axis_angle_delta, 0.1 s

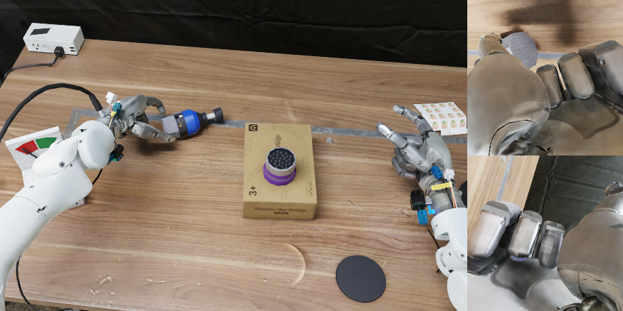R 663 -189 143, 49 87 6, -81 44 38, 95, tips -55 -115 232, -54 -227 230, -13 -144 130, 6 -146 130, 25 -150 123. L 705 273 33, 22 -45 -86, 89 45 0, 74, tips -44 124 237, -46 209 236, -12 143 138, 9 144 134, 28 149 125. Camera 25 52 849, 60 6 -80, 9 -100 0

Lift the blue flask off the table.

left position: 0.2 -0.4 -0.6; rotation: 0.05 -0.91 -0.42 0.1; gripper: 7.4
